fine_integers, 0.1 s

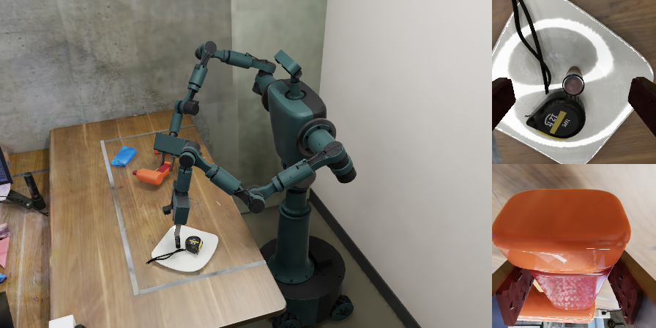R 634 -138 63, 37 37 -85, -72 70 0, 39. L 684 315 120, 21 -3 -98, -13 -99 0, 72. Base. Camera 867 1588 1248, -27 -78 -56, -94 33 0
63369,-13812,6258,-10231,24089,2840,3935,68434,31548,11971,31055,-2088,3306,7210,0,0,0

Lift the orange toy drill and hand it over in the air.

62889,-13280,6431,-10505,24041,2963,2234,68443,31529,11952,31048,-2070,3319,7210,0,0,-7
